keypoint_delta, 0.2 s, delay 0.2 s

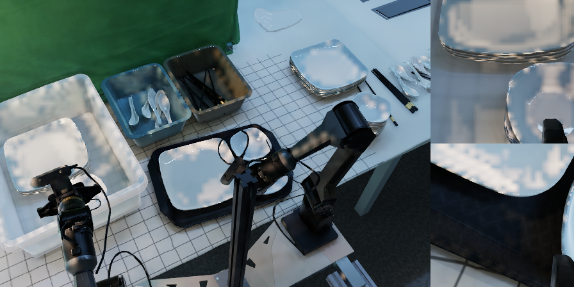R 119 1063 652, 8 90 44, 59 -40 70, 26. L -364 903 541, -38 62 69, 87 0 49, 30. Camera 1142, 0 79 61, 100 0 0

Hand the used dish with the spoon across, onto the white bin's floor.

R497522500512498507514487512 L500500500
